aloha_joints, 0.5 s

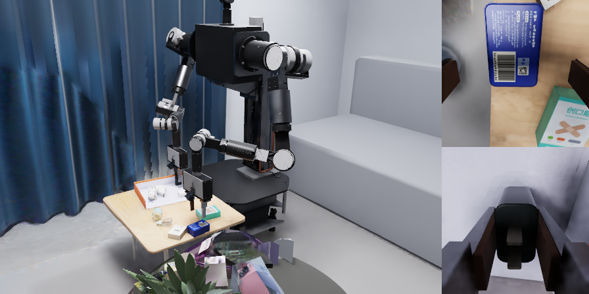R joints 120 -103 -139 -68 15 97 51, 347 -33 45, -1 0 -100, 0 -100 0, 20. L joints -99 -70 135 -107 -21 99 -54, 480 394 96, 0 0 -100, 10 -99 0, 71. Torso joints 415. Base. Camera 1197 1642 898, -52 -78 -34, -83 55 0
[-1.729, -1.224, 2.361, -1.868, -0.361, 1.722, -0.947, 0.95, 2.096, -1.800, -2.425, -1.179, 0.259, 1.693, 0.885, 0.28, 0.415, 0.000, 0.000, 0.000]

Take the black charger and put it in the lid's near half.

[-1.729, -1.224, 2.361, -1.868, -0.361, 1.722, -0.946, 0.96, 2.114, -1.790, -2.463, -1.160, 0.299, 1.672, 0.903, 0.45, 0.415, 0.000, 0.000, -0.001]
